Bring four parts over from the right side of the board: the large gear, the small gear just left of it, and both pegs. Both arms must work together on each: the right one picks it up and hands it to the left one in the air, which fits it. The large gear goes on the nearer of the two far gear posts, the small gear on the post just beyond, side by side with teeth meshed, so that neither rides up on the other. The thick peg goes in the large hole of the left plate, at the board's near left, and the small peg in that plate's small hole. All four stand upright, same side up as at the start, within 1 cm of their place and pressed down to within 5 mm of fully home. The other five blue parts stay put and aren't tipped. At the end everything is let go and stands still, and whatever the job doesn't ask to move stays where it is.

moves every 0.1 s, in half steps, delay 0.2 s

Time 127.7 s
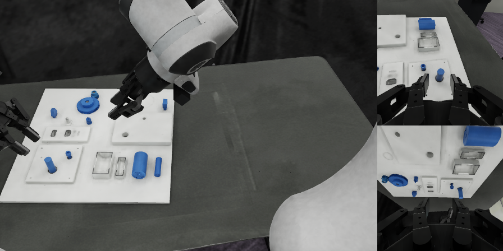C547 R455641396429571496505500400040e543518329 L410653379567571480480490402036e408526312

hold
hold
hold
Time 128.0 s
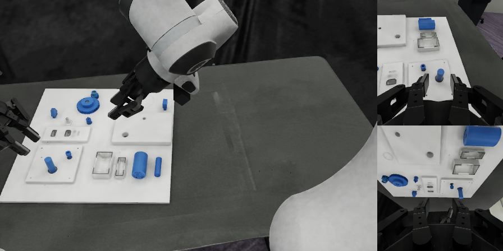C547 R455641396429571496505500400040e543518329 L411653378567571480480490402036e408526313

done
